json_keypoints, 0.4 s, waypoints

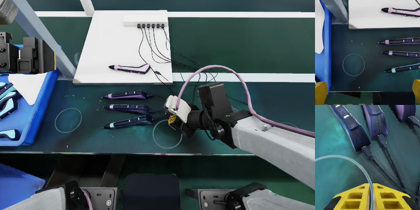R 253 -49 53, 27 65 -71, 93 -38 0, 4. L 274 280 312, 47 0 -88, 2 -100 1, 94. Camera 53 -3 563, 45 1 -89, 1 -100 0
{"right": {"points": [220.4, -127.4, 137.9, 241.6, -44.9, 52.6, 263.5, -53.8, 52.7]}, "left": {"points": [218.3, 280.4, 418.5, 275.5, 222.9, 313.1, 273.0, 337.3, 311.5]}}

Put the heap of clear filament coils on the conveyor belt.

{"right": {"points": [248.9, -171.9, 134.0, 285.5, -96.7, 47.4, 302.1, -107.9, 47.0]}}
